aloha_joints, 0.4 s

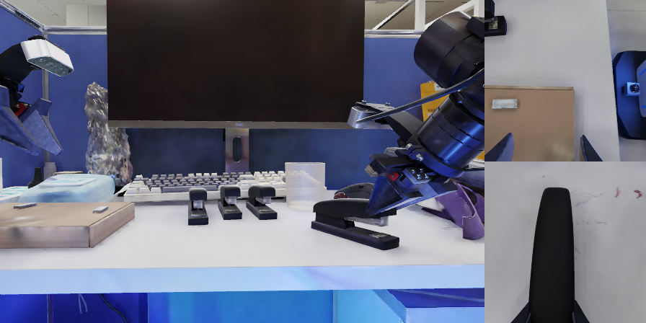R joints 14 87 37 6 -11 -12, 356 -172 47, 60 35 -72, 52 -85 1, 27. L joints 9 111 90 -74 43 99, 360 243 118, 1 -70 -71, -100 -4 2, 46. Camera -32 -5 117, 100 1 -4, 1 -100 0
[0.159, 1.929, 1.570, -1.293, 0.747, 1.726, 0.52, 0.251, 1.522, 0.650, 0.101, -0.186, -0.212, 0.31]

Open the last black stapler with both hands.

[0.159, 1.929, 1.570, -1.293, 0.747, 1.726, 0.52, 0.253, 1.577, 0.725, 0.007, -0.390, -0.443, 0.00]
